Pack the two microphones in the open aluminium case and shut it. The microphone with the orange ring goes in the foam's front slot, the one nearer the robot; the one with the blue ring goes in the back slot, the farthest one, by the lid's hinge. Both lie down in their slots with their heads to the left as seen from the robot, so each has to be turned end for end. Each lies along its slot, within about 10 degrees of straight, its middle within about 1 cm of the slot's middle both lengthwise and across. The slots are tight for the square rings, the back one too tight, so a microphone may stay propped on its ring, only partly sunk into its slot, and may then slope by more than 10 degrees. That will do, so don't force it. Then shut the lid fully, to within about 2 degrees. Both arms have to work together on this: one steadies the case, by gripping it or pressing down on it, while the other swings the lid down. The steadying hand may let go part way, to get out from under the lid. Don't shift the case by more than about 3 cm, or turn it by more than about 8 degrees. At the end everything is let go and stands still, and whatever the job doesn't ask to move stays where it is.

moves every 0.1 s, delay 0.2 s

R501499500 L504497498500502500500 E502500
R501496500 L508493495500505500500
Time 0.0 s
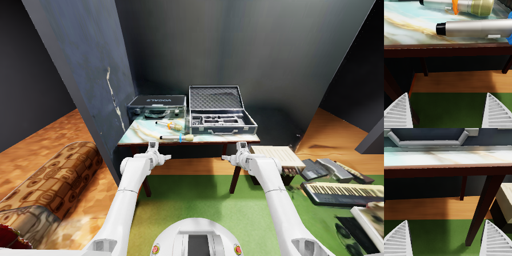C533 R565663407499564577600500501118e553605265 L448663413500563578600499501119e435605265 E500533

R503492499 L517487488500509500500
R504490499 L523482483499513500500
R503494499 L516488487499509500500
R503493499 L513488488500509500495
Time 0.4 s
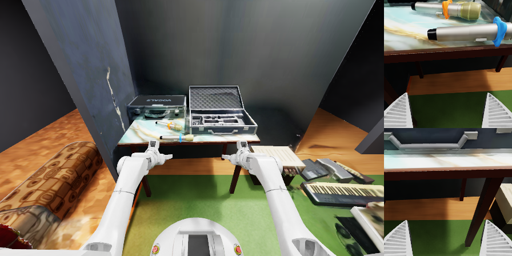C533 R566660407499564577600500501118e553605265 L455657409509563577599498489119e432605263 E500533

R504489499 L522484484500512500495
R504488499 L523481482499513501500
R504485500 L523480482499513500500
R505483500 L524479482500514500500
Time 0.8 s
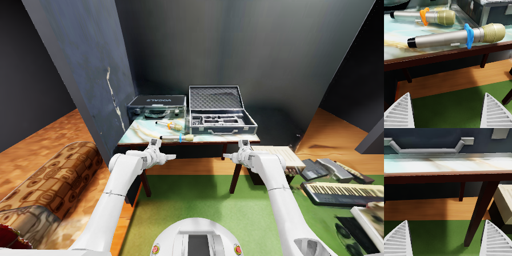C533 R567657406499564577600500501118e554605265 L462651404520563575597499475114e424603261 E500533

R506482500 L523479483500514500500
R508477499 L527476479499516501494
R510471498 L532470476500519501494
R511467499 L534467476501520501493
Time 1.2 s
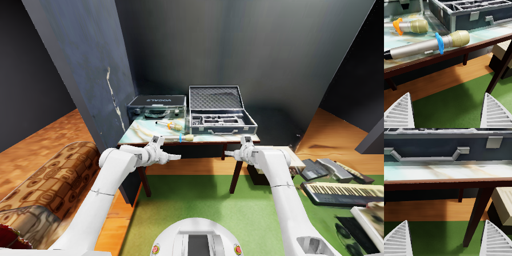C533 R569650405499565576600500501118e555605266 L473642396535563569590498456111e415599263 E500533

R510467499 L533468476500520501500
R510467499 L528470475499519502500
R510467500 L523472474499518504500
R511467502 L513479471498516508496
